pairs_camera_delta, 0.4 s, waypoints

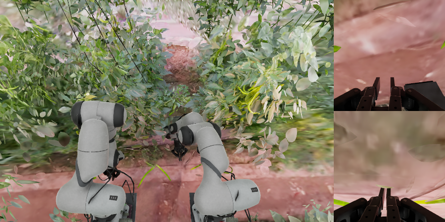R 105 380 1535, 9 96 25, 99 -12 9, 7. L -376 457 1320, -10 83 55, 98 19 -10, 23. Camera 1509, 2 -54 -84

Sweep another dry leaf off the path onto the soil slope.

R: position x=-4 y=-18 z=+16 rotation rx=+2.4 ry=-0.6 rz=+0.5 grip=+1 | L: position x=+0 y=+0 z=+0 rotation rx=+0.0 ry=+0.0 rz=+0.1 grip=-1
